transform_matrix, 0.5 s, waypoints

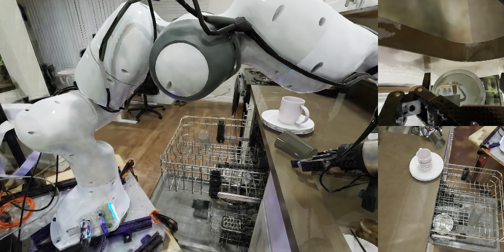R 518 -329 231, 10 81 -58, -99 15 4, 89. Camera -31 -491 580, 53 72 -45, 81 -59 0
matrix: -0.122 -0.988 0.098 0.518 -0.573 0.150 0.806 -0.329 -0.811 0.043 -0.584 0.231; gripper: 0.089

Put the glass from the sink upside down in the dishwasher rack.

matrix: -0.071 -0.992 0.107 0.527 -0.537 0.128 0.834 -0.327 -0.841 0.002 -0.541 0.246
